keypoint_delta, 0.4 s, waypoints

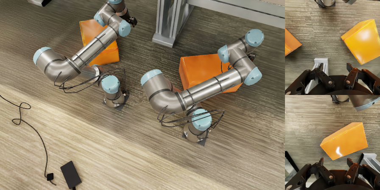R 557 895 812, 20 89 41, -91 1 41, 88. L -102 905 1127, 16 90 41, -92 -1 40, 87. Camera 1298, 0 85 53, 100 0 0

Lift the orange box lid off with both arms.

R494535499486511496477511473 L642534499477510469486510494
